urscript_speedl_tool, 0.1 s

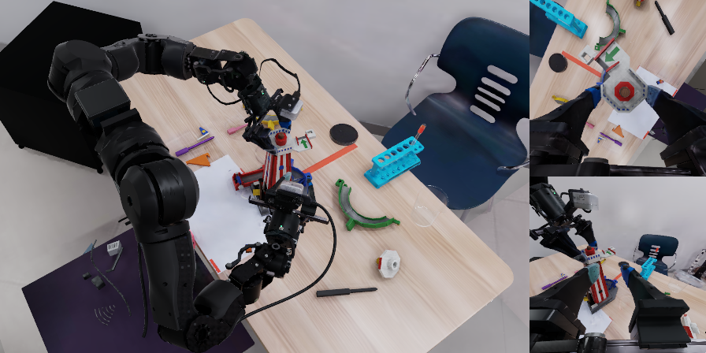R 79 834 579, 29 0 96, 96 3 -29, 34. L 45 865 702, 46 86 -24, -44 -1 -90, 65. Camera 1094, 1 82 57, 100 -1 0

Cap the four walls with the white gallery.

speedl(in_tool([0.000, 0.000, 0.000, 0.00, 0.00, 0.00]), a=5) # right
rq_move(160) # right
speedl(in_tool([-0.015, -0.001, 0.022, 0.00, 0.00, 0.00]), a=5) # left
rq_move(190) # left
